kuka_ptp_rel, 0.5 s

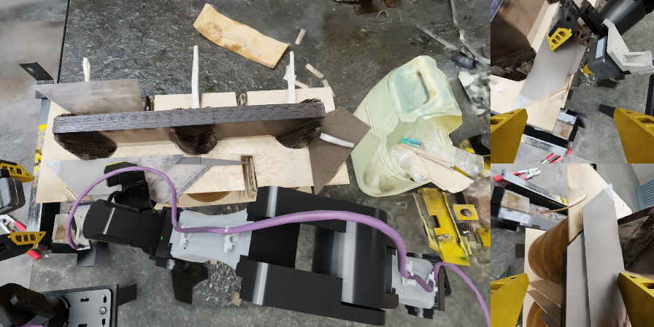R joints 74 134 77 17 22 -37, 212 215 -11, 56 58 -59, 75 -5 66, 93. L joints 36 77 43 -69 36 114, 179 321 83, 21 -58 -79, -96 -29 -3, 93. Camera 64 -12 575, 31 -6 -95, -9 -100 4

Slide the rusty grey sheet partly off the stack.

R: PTP_REL {A1 2.00, A2 -1.36, A3 -3.10, A4 1.45, A5 1.45, A6 1.02}
